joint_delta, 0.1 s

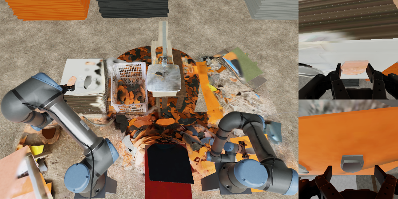R joints -102 -209 -88 43 40 -108, 257 -787 -512, 1 -79 -61, 100 -1 3, 87. L joints -45 -143 -106 13 54 221, 688 668 -55, 73 -9 -67, 13 99 0, 55. Camera -94 46 1073, 49 1 -87, -2 -100 -2

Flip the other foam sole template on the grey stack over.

R500504494503500499501 L499511497492500493459
